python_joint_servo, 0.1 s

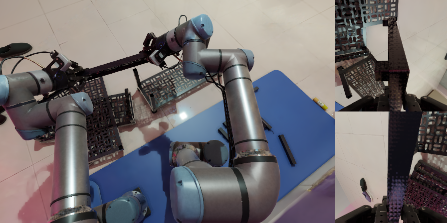R joints 58 -111 114 -111 -44 -117, 502 -155 411, 55 51 -66, -80 11 -59, 22. L joints 78 -95 108 -141 -126 87, 541 94 411, 36 -68 -63, 80 -12 58, 22. Camera -2 24 1003, 34 -20 -92, -51 -86 0
right.servo_j([1.018, -1.937, 1.998, -1.940, -0.774, -2.036])
right.gripper.move(0.022)
left.servo_j([1.364, -1.656, 1.877, -2.456, -2.201, 1.527])
left.gripper.move(0.022)

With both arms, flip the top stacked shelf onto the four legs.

right.servo_j([0.946, -1.979, 2.058, -1.950, -0.726, -2.123])
right.gripper.move(0.000)
left.servo_j([1.318, -1.679, 1.950, -2.585, -2.166, 1.489])
left.gripper.move(0.000)
